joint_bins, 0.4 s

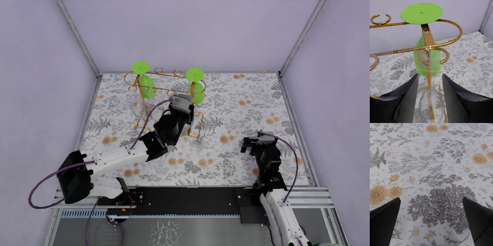R joints 3 15 0 2 3 -2, 246 -302 92, 97 -1 -23, 0 -100 5, 90. L joints -58 75 52 27 -36 2, 307 9 297, 93 -36 5, -36 -93 -2, 35. Camera -167 20 941, 51 0 -86, 0 -100 0

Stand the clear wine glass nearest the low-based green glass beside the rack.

128 128 128 128 128 128 254 128 128 128 128 127 128 94
